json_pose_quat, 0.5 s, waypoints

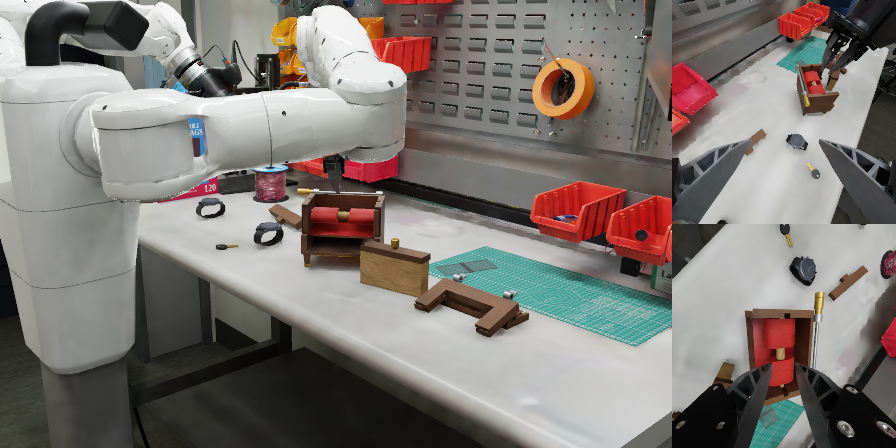R 509 -21 163, 28 21 -94, 74 58 35, 27. L 488 241 222, 35 -57 -74, -86 -51 0, 82. Camera -434 -978 471, 67 69 -28, 72 -70 0
{"right": {"position": [0.509, -0.021, 0.163], "rotation": [0.080, 0.433, 0.884, 0.157], "gripper": 0.027}, "left": {"position": [0.488, 0.241, 0.222], "rotation": [0.175, 0.812, -0.461, 0.313], "gripper": 0.082}}

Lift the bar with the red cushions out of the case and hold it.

{"right": {"position": [0.514, -0.021, 0.138], "rotation": [0.081, 0.435, 0.883, 0.155]}, "left": {"rotation": [0.176, 0.811, -0.461, 0.313]}}
